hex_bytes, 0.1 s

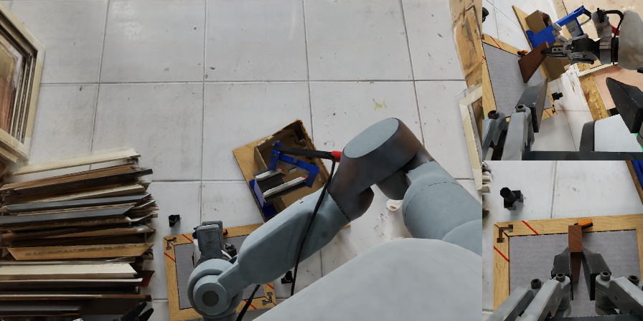R -60 1091 221, -5 91 42, 99 -1 14, 12. L -193 1011 76, 71 11 70, 40 -88 -27, 59. Camera 1190, 0 93 37, 100 0 0

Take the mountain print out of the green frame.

83480778C800800800FFF83182A7D87FC898752682
